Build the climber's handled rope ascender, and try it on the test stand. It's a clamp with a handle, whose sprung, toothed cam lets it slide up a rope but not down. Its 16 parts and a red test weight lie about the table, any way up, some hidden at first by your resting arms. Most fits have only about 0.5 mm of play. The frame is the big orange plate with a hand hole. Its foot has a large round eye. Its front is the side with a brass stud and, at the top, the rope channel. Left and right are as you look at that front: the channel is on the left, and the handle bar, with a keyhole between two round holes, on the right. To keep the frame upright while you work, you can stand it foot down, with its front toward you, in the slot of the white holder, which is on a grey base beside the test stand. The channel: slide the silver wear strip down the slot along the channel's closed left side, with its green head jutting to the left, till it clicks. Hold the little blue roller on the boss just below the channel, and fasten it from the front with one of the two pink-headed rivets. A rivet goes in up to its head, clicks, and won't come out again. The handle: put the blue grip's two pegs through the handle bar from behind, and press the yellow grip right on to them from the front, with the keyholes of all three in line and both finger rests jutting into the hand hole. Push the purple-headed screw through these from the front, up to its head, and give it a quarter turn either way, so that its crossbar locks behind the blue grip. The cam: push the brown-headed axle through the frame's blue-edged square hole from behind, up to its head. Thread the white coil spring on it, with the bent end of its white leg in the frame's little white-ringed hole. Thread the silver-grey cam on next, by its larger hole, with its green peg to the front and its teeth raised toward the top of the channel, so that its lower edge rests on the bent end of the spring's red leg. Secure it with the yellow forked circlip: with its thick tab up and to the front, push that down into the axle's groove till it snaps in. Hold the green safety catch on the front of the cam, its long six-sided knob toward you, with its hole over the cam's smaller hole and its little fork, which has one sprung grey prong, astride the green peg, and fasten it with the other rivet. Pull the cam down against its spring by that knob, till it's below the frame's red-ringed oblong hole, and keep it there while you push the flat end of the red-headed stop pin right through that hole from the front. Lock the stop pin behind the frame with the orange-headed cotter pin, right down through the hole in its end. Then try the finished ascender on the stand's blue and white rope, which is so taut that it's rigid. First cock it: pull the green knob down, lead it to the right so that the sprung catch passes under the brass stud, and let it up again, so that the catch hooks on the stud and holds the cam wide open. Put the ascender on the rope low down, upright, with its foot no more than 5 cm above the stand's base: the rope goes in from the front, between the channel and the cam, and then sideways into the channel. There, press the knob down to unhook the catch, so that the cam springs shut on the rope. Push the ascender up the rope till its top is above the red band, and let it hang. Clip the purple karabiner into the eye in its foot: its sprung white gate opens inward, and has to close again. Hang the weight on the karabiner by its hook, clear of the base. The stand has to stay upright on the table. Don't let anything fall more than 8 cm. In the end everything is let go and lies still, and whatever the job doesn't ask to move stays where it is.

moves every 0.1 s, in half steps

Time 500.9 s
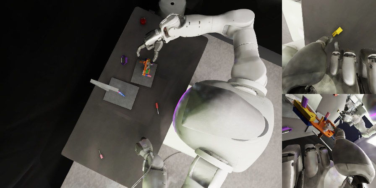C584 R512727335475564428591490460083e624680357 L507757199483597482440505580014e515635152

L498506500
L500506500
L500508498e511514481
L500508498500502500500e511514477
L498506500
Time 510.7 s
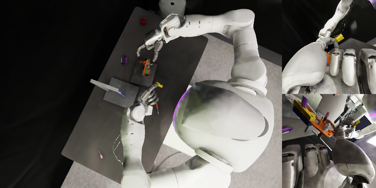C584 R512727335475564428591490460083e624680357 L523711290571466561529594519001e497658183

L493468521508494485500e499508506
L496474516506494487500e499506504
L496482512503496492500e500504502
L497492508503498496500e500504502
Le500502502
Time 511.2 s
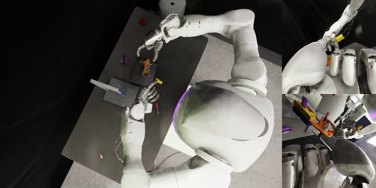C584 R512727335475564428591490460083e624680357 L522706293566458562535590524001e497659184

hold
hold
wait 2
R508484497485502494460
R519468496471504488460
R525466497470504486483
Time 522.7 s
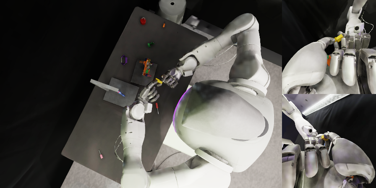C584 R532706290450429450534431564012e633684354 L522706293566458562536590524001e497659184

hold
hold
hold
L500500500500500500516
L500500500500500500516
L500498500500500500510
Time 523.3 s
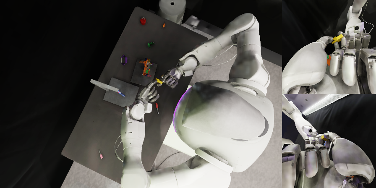C584 R532706290450430450534431564011e633684354 L522706293566458562536590524013e497659184

hold
hold
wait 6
L490508497
L481514493
L479516493
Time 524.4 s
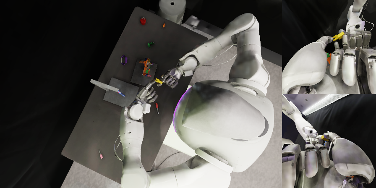C584 R532706290450430450534431564011e633684354 L520707293566458562535590524014e497660184

L480514495
L482516496500498500500e498490514
L482520498498494500500e498488514
L480518499498494500500
L488512498
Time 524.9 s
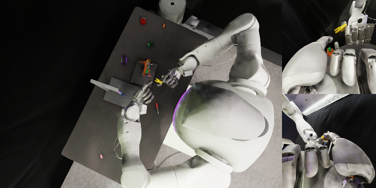C584 R532706290450430450534431564011e633684354 L514711292564458565535591524014e497659186

L496516501496490499500
L493524505494482501500
L493524505494482501500e500496500
L495522505494482499500e500496502
L495520507494482499500
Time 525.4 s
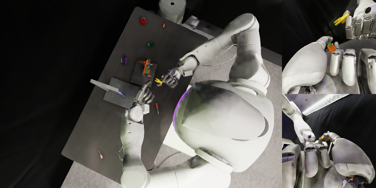C584 R532706290450430450534431564011e633684354 L513717293553462576531592525014e497659186

L497522508494482499500
L497518506494486499500
L497516504496488499500
L497516504496488499500
L497516504496488499500
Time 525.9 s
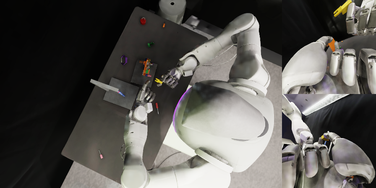C584 R532706290450430450534431564011e633684354 L512721295542465584528593524014e497660185

L497512504496490501500
L500512502496492499500
L500510502498492500500
L500508502498494500500
L500508502498494500500
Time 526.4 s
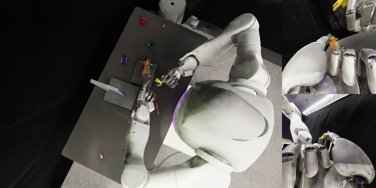C584 R532706290450430450534431564011e633684354 L512724295536468588526594524014e497661186

L499508504498494500500
L499508504498494500500
L500508502498494500500
L500508502498494500500
L500506502498494500500
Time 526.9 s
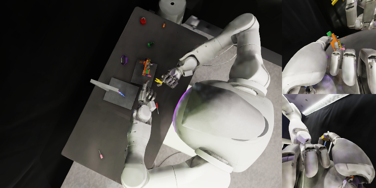C584 R532706290450430450534431564011e633684354 L512726296531469590525594523014e497662186

L500506502498494500500
L498508502498494500500
L500508502498494500500
L500506502
L500506502498494500500
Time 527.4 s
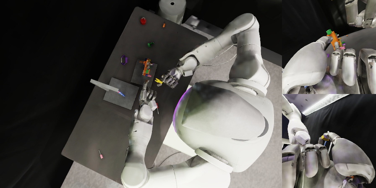C584 R532706290450430450534431564011e633684354 L511727296526471592524594523014e497663186

L500506502
hold
hold
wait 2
R496492512487504490491
R495486522477508479491
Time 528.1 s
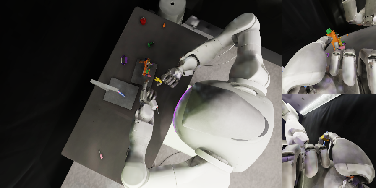C584 R531704292445429456532433568011e634683354 L511728296524472593524594523014e497663187

R497490522475508475491
R497492522475508475491
R495494524475510477491
R495496524475510477491
R497498524475508475491
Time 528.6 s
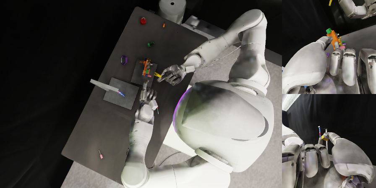C584 R529702298425437479523445580011e638677355 L511728296524472593524594523014e497663187

R497498524475508475491
R497500522475508477491
R497504522475508477491
R495506524475508475491
R495506524475508475491
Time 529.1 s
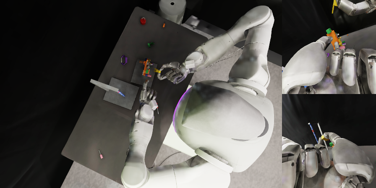C584 R528703305411454499519461590011e641672355 L511728296524472593524594523014e497663187

R495508524475508477491
R495510524475508477491
R497512522475508477491
R497514522475508477491
R496508514486506486491
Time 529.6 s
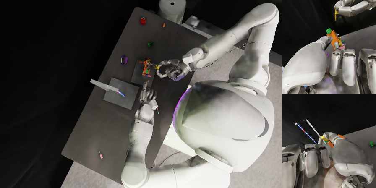C584 R526706311404476514520479596011e643668355 L511728296524472593524594523014e497663187

R496508512487504488491
R498514518480506481491
R498510514486506486491
R496510512487504488491
R496514514484506484491
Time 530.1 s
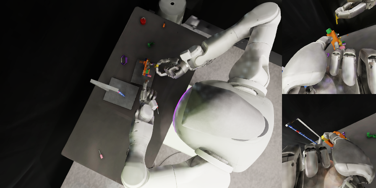C584 R525709315403491521522489597011e643667355 L511728296524472593524594523014e497663187

R498512514484506484491
R499508510489502490491
R497508508493502493491
R497510508491504491491
R499510508491504491491
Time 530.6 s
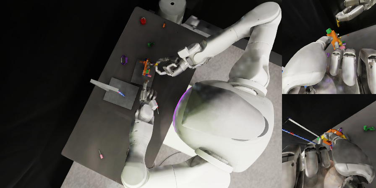C584 R525712318403505525525497597011e643666355 L511728296524472593524594523014e497663187

R499510508491502493491
R499508508491502493491
R497506506493502495491
R495506505
R494504503498502498491
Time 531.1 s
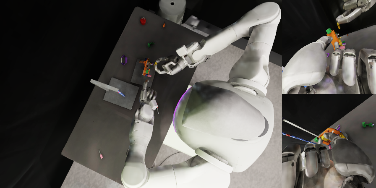C584 R524714320404511527527502596011e643666355 L511728296524472593524594523014e497663187

R494504501
R496504501498500498491
R496504503
R494504503
R496504501498500500491
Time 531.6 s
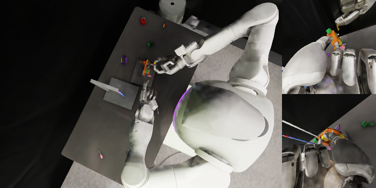C584 R523716321405513527527502596011e642668355 L511728296524472593524594523014e497663187

R496504501496500497491
R494504501
R494502503
R496502503498502500491
R496504501
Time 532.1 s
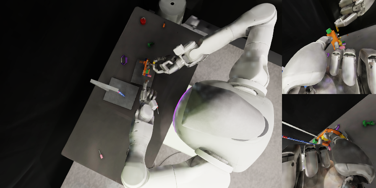C584 R521716321405515527528504596011e641669356 L511728296524472593524594523014e497663187

R496504501
hold
hold
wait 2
R498502502498496498491
R496504503498492498491
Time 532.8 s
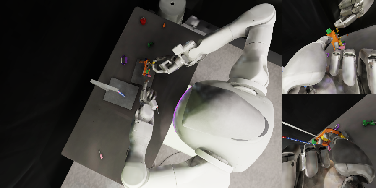C584 R521718322405516525526504596011e640670356 L511728296524472593524594523014e497663187

R494502503498490500491
R496502501498492500491
R496502501498492500491
R496502501500494500491
R496502501
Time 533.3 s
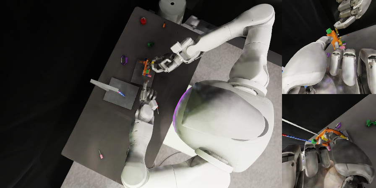C584 R519719322403517519520505598011e640670356 L511728296524472593524594523014e497663187

R496504501
hold
hold
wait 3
R498500500498498500491
R496500501496496501491
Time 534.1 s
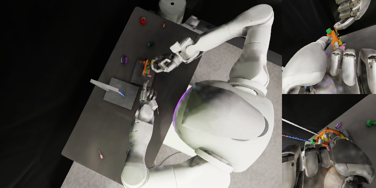C584 R519719322403517518519506598011e639671356 L511728296524472593524594523014e497663187

R496500501
R498502500
R500504500
R500506500
R500506500
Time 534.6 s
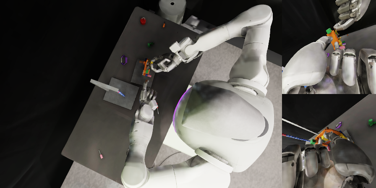C584 R518720323403516517518507598011e638672356 L511728296524472593524594523014e497663187

R500506500
hold
R500500500
hold
hold
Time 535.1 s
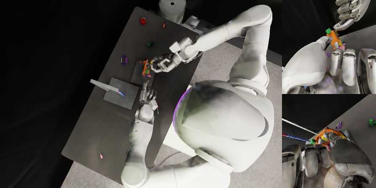C584 R518720322403516517518507598011e638672356 L511728296524472593524594523014e497663187

hold
R500498502496500499491
R499496504490500497491
R500496502494500499491
R500498500
R502500500
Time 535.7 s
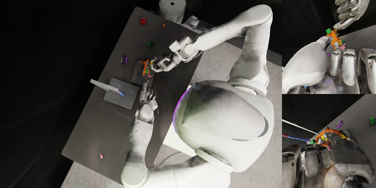C584 R518720323403517516518511598011e638672356 L511728296524472593524594523014e497663187

R500502500
R500504500
hold
R500504502
R500504502
